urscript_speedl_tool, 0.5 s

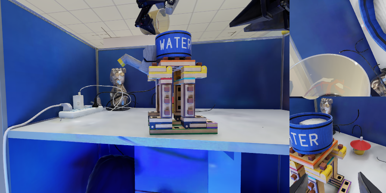R 225 -144 309, -46 11 88, 88 -1 47, 56. L 53 -244 489, 48 41 78, -45 87 -19, 78. Camera 124, 0 4 100, 100 1 0

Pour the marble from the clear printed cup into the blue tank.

speedl(in_tool([0.000, 0.000, 0.000, 0.00, 0.00, 0.00]), a=5) # right
rq_move(90) # right
speedl(in_tool([-0.088, 0.019, 0.092, 0.13, 0.13, -0.67]), a=5) # left
rq_move(68) # left
